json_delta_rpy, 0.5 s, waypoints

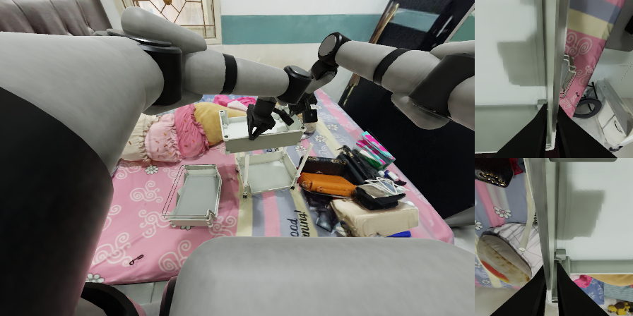R 637 -157 422, 32 4 -95, -16 99 -2, 10. L 494 13 420, -8 27 -96, -99 -17 3, 9. Base. Camera 65 61 761, 69 0 -72, 1 -100 0

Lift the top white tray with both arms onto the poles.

{"right": {"position": {"x": -0.1, "y": 0.3, "z": 0.2}, "grip": 0.00}, "left": {"position": {"x": 0.1, "y": 0.1, "z": 0.1}, "grip": 0.00}, "base": {"forward": 2.2, "left": -24.2, "turn_left": 0.4}}
